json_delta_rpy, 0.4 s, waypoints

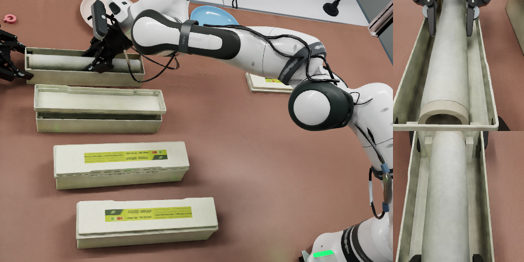R 610 104 45, -2 57 -82, 100 5 1, 46. L 602 251 32, 5 -86 -50, -100 -5 0, 81. Camera -113 183 892, 48 -36 -80, -17 -93 32

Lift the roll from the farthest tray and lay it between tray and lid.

{"right": {"position": {"x": -1.8, "y": -0.9, "z": 1.1}, "rotation": {"roll": -0.4, "pitch": 0.7, "yaw": 0.0}, "grip": 0.53}, "left": {"position": {"x": -0.2, "y": -0.1, "z": 0.0}, "rotation": {"roll": -0.1, "pitch": 0.1, "yaw": 0.0}, "grip": 0.45}}
